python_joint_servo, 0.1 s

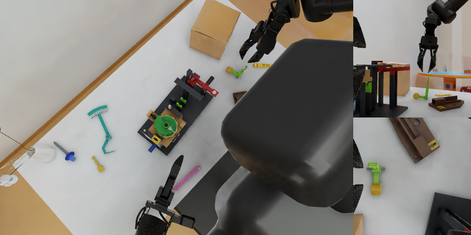R joints 3 -74 37 -93 15 -15 43, 249 -380 126, 0 30 -95, 94 33 10, 24. L joints 0 50 -72 -77 -76 -2 62, 156 83 169, 38 -92 2, 1 -2 -100, 29. Camera 140 119 1049, 14 -14 -98, -70 -71 0
right.servo_j([0.061, -1.285, 0.653, -1.622, 0.256, -0.259, 0.747])
right.gripper.move(0.024)
left.servo_j([0.004, 0.878, -1.265, -1.353, -1.329, -0.029, 1.084])
left.gripper.move(0.029)

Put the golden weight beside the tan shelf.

right.servo_j([0.102, -1.254, 0.675, -1.615, 0.351, -0.229, 0.661])
right.gripper.move(0.025)
left.servo_j([-0.062, 0.899, -1.250, -1.219, -1.309, -0.137, 1.191])
